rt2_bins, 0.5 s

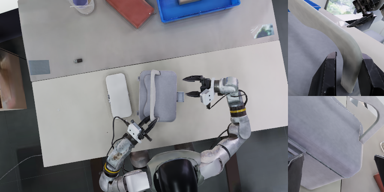R 303 -136 185, 22 89 -40, 79 7 60, 65. L 209 21 190, 53 -85 -5, -79 -51 34, 16. Camera 259 50 1327, 4 -1 -100, -22 -97 0

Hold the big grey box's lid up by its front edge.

0 134 148 161 106 66 162 52 133 145 148 97 135 127 255
